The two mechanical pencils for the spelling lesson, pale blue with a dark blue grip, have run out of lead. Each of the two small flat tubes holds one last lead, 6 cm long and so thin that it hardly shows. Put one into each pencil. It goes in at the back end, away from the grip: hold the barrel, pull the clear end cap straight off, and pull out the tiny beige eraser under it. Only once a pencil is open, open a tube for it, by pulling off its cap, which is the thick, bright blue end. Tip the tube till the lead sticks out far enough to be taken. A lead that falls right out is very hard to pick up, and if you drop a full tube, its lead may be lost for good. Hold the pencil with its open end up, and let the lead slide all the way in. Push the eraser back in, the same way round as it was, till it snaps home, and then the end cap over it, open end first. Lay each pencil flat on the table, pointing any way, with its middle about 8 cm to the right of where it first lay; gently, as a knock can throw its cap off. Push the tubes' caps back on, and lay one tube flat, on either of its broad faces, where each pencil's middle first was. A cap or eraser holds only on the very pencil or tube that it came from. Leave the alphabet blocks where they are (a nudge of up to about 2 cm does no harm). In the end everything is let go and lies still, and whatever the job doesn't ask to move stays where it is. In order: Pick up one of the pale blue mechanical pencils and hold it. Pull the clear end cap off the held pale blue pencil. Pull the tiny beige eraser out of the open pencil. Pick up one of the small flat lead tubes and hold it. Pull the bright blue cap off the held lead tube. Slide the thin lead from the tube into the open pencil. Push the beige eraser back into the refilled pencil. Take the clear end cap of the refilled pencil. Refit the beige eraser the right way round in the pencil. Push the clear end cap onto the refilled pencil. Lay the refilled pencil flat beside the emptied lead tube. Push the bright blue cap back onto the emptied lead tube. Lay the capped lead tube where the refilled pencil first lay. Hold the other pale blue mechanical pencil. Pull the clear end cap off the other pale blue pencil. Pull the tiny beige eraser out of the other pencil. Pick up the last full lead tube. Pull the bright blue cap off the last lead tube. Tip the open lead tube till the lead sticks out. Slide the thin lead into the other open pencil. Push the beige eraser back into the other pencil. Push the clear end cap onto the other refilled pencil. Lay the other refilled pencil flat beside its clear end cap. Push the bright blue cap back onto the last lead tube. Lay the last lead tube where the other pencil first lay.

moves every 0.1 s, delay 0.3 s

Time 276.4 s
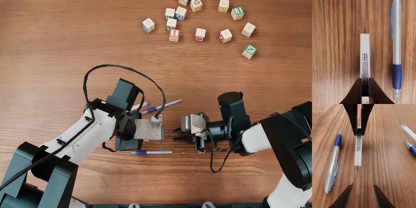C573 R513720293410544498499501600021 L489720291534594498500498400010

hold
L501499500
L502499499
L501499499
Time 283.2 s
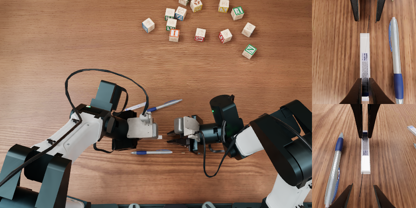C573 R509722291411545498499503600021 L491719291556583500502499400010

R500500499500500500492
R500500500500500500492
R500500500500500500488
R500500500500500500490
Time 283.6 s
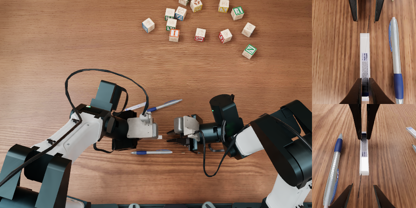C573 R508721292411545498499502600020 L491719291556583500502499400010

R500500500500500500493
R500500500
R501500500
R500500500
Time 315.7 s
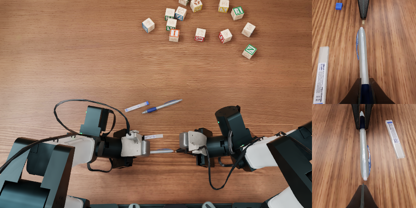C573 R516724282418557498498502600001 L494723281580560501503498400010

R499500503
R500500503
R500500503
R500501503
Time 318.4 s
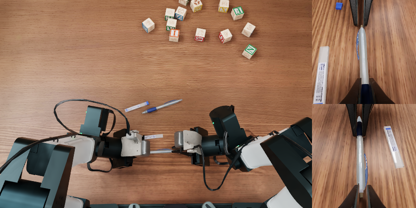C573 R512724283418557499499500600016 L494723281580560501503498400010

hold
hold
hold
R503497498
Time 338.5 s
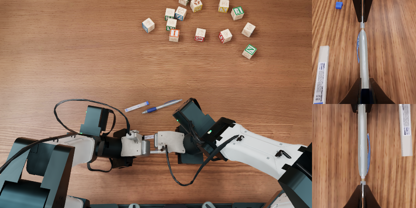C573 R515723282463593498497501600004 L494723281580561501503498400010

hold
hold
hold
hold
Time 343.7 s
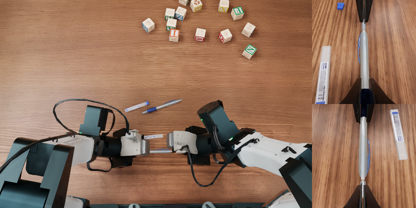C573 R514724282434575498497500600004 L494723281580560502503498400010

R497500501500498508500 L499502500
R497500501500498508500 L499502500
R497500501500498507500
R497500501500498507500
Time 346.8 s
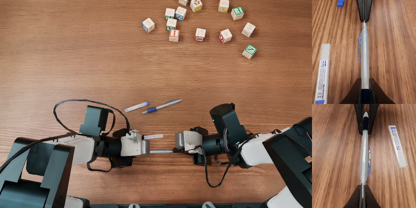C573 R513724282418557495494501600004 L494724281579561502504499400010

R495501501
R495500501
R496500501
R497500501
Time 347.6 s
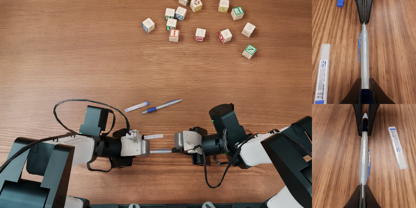C573 R512724282418557495494501600004 L494724281579561502504498400010

R498501502
R499500502
R499500502
R499500502
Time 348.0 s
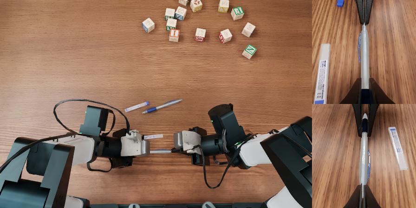C573 R512724282418557495495501600004 L494724281579561502504498400010

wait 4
R498499502
R498499502
R497499502
R497499502
R496499501
R495498501
R496499501
R496499501
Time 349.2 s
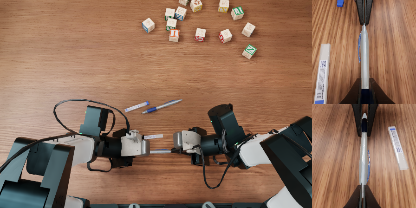C573 R512724282418557495495502600004 L494724281579561502504498400010

R496499501
R496499501
R496498501
R496498501
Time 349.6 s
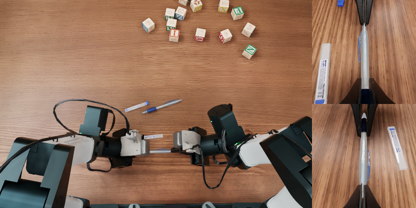C573 R512724282418557495496502600004 L494724281579561502504498400010

R496499501
R496498501
R497498501501499500514
R498498501
R500498501501499501514
R503498501500500501507 L498502501
R504499500 L498502501
R504499499 L498502501
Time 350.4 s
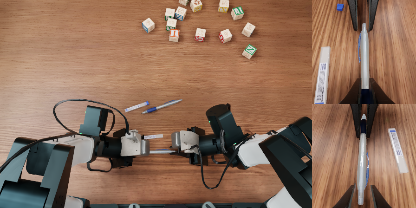C573 R511724282418558495495501600019 L494723281581559501503498400010

R508496498499499500500 L498502501
R513493497 L498502501
R523485504500498502500 L498502501
R532479512502499504500
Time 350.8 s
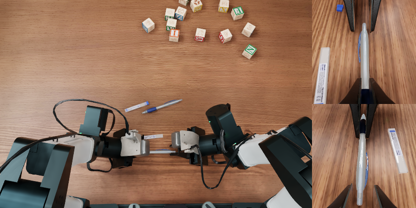C573 R511724282418558495495501600023 L494723281581559501503498400010

R522478514506498506500
R519477520509497508500 L500499501
R523478523508498507500
R528479527508499507500 L500498501
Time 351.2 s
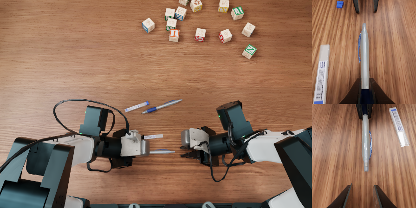C573 R520724282421561492498511599023 L494724281580560501504498400010

R523480526510498507500 L504492503500498500500
R520484524510498507500 L508486505500497500500
R512488515508498506500 L521483505500493500500
R505491508506499505500 L532484505498489500500
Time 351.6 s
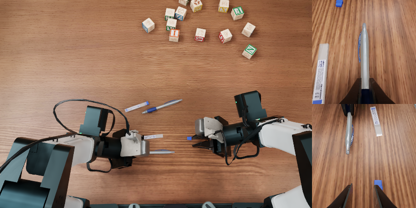C573 R528720289420560495500509600023 L494723281579561501504498400010

R501492503504499505500 L529490501494487500500
R501493501502500505500 L525501495489485501500
R501493500501500505500 L522508495490485502500
R501493500501500504500 L521510495491486502500
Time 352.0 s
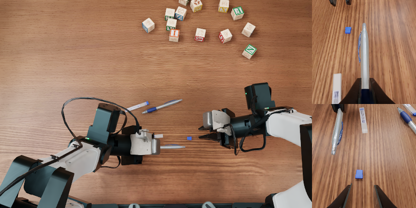C573 R531718294419559497499503600023 L502717284581559508504507400010

R501494500500500503500 L515512496491487503500
R500496500 L505513498491489504500
R500496501 L501515498493492504500
R500498502 L501516498495494503500
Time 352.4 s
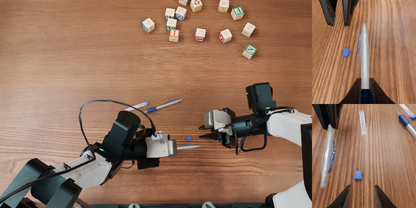C573 R532717294418557497499502600023 L512715282581558513512505401010

R501498502 L502517496496496503500
R501499502 L501516495496497503500
R500499501 L499512497497497502500
L497512497497497502500
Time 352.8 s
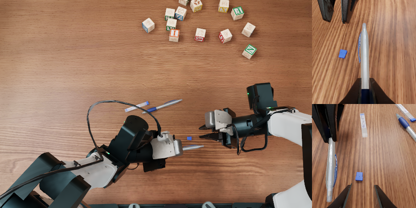C573 R532716294417556497498502600023 L515718282579560515517502401010

L497513497497498502500
L497513496496498502500
L497512496497498502500
L497510496497498502500
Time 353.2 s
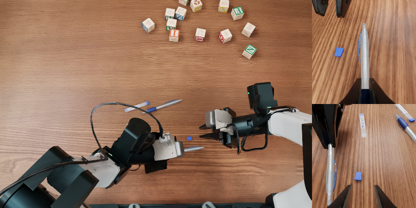C573 R532716294417556497499502600023 L515720281578560515518502402010

L497509497497498502500
L497507498497498501500
L497506498498498501500
L497506498
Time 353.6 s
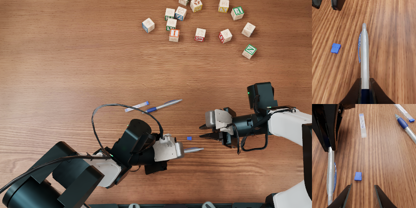C573 R532716294417556498498502600023 L515722280578561514518500402010

L497506498498498501500
L497505498
L499502500
L499501500
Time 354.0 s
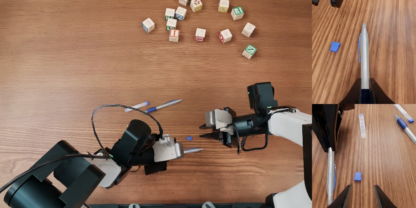C573 R532716294417556498498502600023 L515723280578561514518500402010

hold
L500502500
L500502500
L499502500500500501514
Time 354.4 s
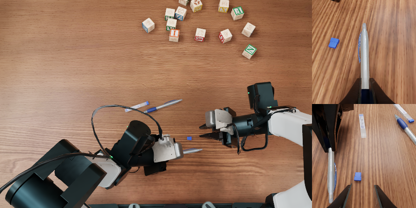C573 R532716294417556498498502600023 L514724280577562515519499402010

L499502499
L500501499499501501508
L499502499
L499501500500500501506
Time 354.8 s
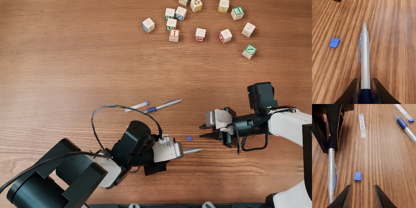C573 R532716294417556498499502600023 L515724280577562515520499402020

L500501500500500500505
L499501500499500501500
L498501500
L498495500
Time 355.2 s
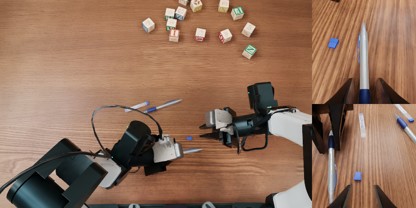C573 R532716294417556498499502600023 L515724280577562514519499402027

L498489500
L500482502
L503477506503500498500
L507477510505500496500
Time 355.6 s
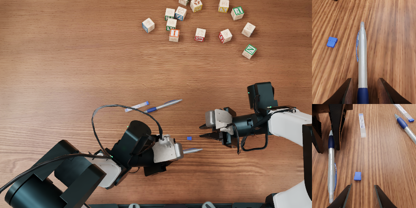C573 R532716294417556498499502600023 L514724279577563513519497402028

L510479513506500495500
L509483511505500495500
L508485510505500496500
L508485509505501496500
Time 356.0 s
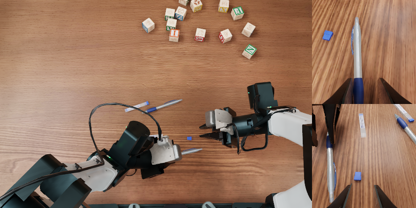C573 R532716294417556498499502600023 L512722277574566512520495402028

L508485509504501496500
L507488507503501496500
L504493504502501497500
L502496501
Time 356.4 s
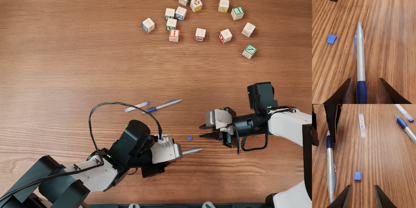C573 R532716294417556498499502600023 L513720278575565513520496402028

L502496501
L502497500
L502498501
hold
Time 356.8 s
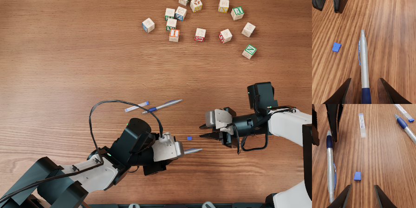C573 R532716294417556498499502600023 L514719280576563514520498402028

hold
hold
hold
L491502499499502503500
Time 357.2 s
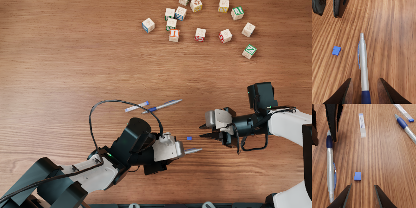C573 R532716294417556498499502600023 L515718280577562514519498402028

L482503499498505506500
L471499505499507507500
L467492512502509506500
L469489514505511504500
L470488517507512503500
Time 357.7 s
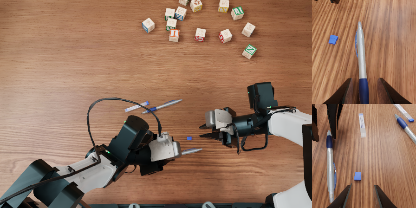C573 R532716294417556498499502600023 L510720279573567509517494402028

L468489519508512504500
L467491520507512504500
L479497513506510503500
R500500501501501501500 L482503512506509503500
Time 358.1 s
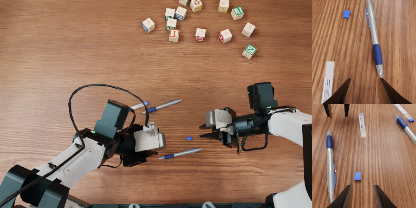C573 R532716294417556498499502600023 L500718282568573503513491401028

R500500502 L481507510503506503500
L481509509501504503500
R496506499500502500500 L488510505500503502500
R493510499501503501500 L493511500
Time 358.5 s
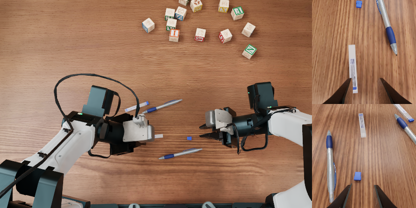C573 R532716295417556498499502600023 L491715289566575502505498400028

R493514492497504500500 L495511498
R494516484492503499500 L496508498
R495516484492503499500 L496506498
R496516484493502499500 L496505498
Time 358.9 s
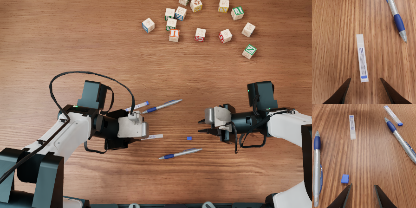C573 R530716298417555504501494600023 L488716292565576501501500400028

R497517483492502499500 L497505498498498501500
R497517483492502499500 L497505498498498501500
R498517484492501498500 L497505497497498501500
R499515485492501498500 L497505496497498501500
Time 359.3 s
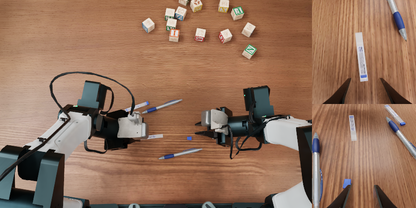C573 R529718297416555505503495600023 L488717292565576501501500400028

R500513487494501498500 L498504496497499501500
R501512487495500499500 L499503496
R501512487495500499500 L499503496
R501511488495500499500 L499502497
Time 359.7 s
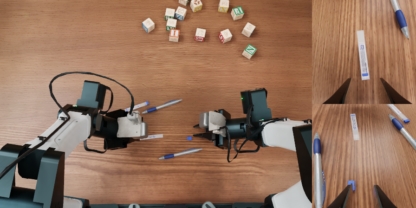C573 R528719296417555505505498600023 L487718292564576501502500400028

R501511488495500499500 L500501497
R500508490496499499500 L500501497
R500504495 L500501497
R500502498 L500501497
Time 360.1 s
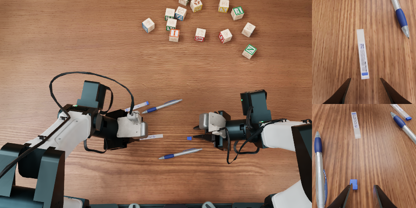C573 R528721294417555505506500600023 L487718292564577501502500400028

R500502498
hold
hold
hold
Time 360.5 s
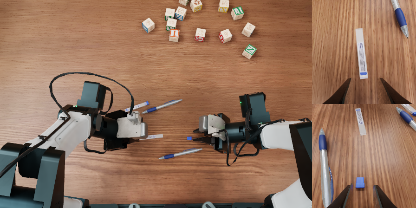C573 R528722293417556503505502600023 L487718292564577501502499400028

hold
R497501501 L500502502501498500495
R495503502 L499504503501495500495
R494504502 L498507504501493500495
R496504501 L498507504501492500495
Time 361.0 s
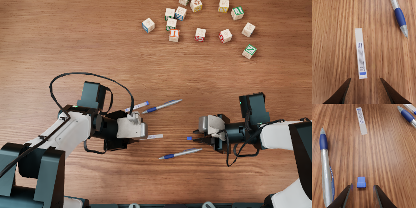C573 R528722293417556503505503600023 L487718291564577500502499400028

R497504500 L497507503501492500495
R498503500 L497504503500494500495
R499503501 L497504503500495500495
R500503501 L498504504501496500495
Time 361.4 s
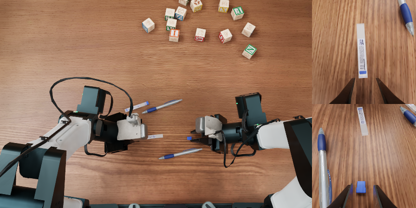C573 R526724293417556502503501600023 L487721291564577504508499400020

L499505502501498500495
L499504502500499500495
L499502502500499500495
L499501503501499500495
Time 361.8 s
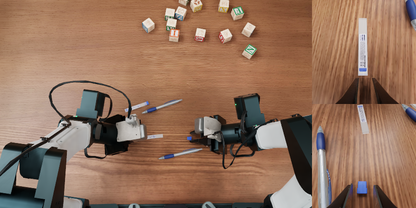C573 R526725292417556502504502600023 L486723291564577507513498401013

L499500503501499500495
L499500504501499500495
L499500504
L500500503
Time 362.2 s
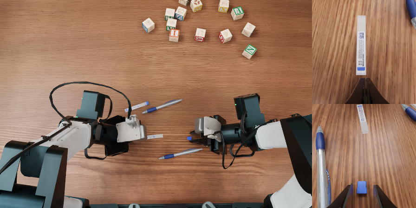C573 R526725293417556502504502600023 L486724290563577506513497401004

L500500502
L500500501500500500509
hold
R500500500500500500495
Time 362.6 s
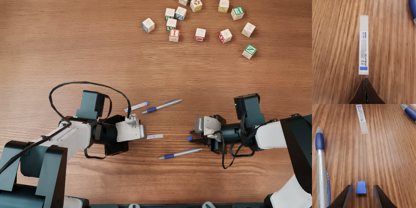C573 R526725293417556502505502600023 L486724291563577507514498401000

R500500500500500500495
R500500500500500500492
R500500500500500500492
R500500500500500500493
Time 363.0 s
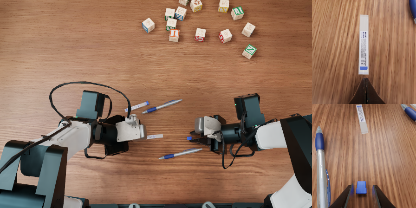C573 R526725293417556503505502600020 L486724291563577507514498401000

R500500500500500500494
R500500500500500500495
R500500500500500500495
R500500500500500500495
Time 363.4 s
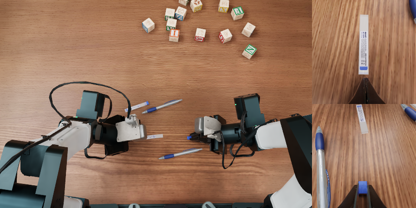C573 R526725293417556503505502600010 L486724291563577507514498401000

R500500500500500500495
R500500500500500500506
hold
hold
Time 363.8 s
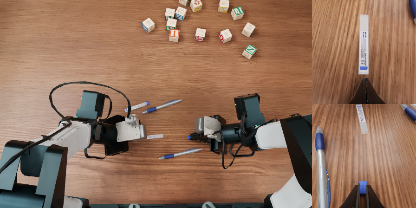C573 R526725293417556503505502600008 L486724291563577507514498401000

hold
R498497501
R496495502500501500500
R487494505501502500500
R478493508501503500500
R474495507499504500500
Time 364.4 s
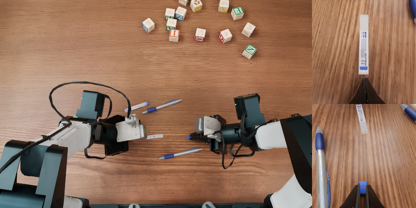C573 R526725293417556502505503600008 L486724291563577507514498401000

R477497505497504499500
R482500504496505498500
R485501505497504498500
R487501507498504499500
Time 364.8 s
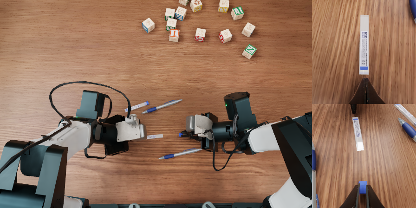C573 R518723294417555505505498600008 L486724291563577507514498401000

R488500508
R488498509
R490497509
R489496509
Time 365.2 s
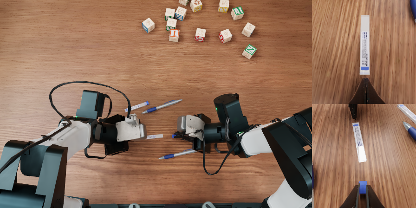C573 R514724294418557505507502600008 L486724291563577507514498401000

R489497508
R491497508
R493498508
R493498508502500500500
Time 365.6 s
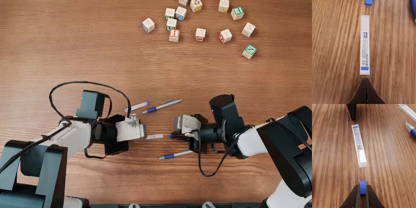C573 R512725293418557505508503600008 L486724291563577507514498401000

R494498507
R495498507
R496498507
R496498507
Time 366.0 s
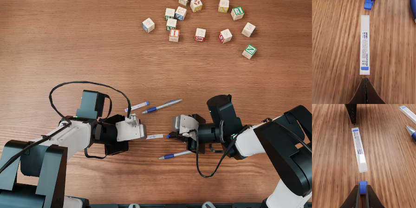C573 R510725294418557505508503600008 L486724291563577507514498401000

R496498507
R497498506
R498499504
R499499501
hold
